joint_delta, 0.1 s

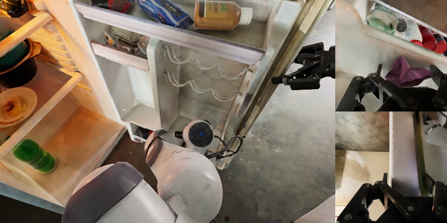R joints 30 -65 -56 -151 -1 128 -68, 403 -376 792, 49 63 -61, -79 61 0, 69. L joints -80 49 27 -115 -23 178 -31, 454 -191 381, 42 -12 -90, 22 98 -3, 88. Camera 74 -9 1218, 52 -11 -84, -21 -98 0

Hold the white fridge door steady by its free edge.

R507498503500505502502460 L499427499464523463542501
